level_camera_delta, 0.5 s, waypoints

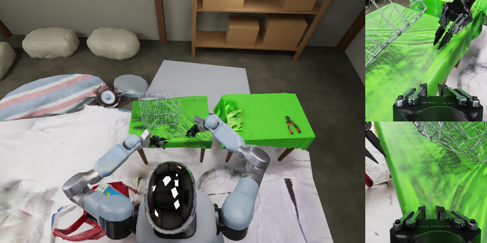R -2 1236 714, -54 82 19, 34 0 94, 20. L -144 1206 644, 59 71 40, 56 0 -83, 23. Camera 1261, -2 83 56, 100 3 0

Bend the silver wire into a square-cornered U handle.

R496522501500500500499 L500500500500500500499
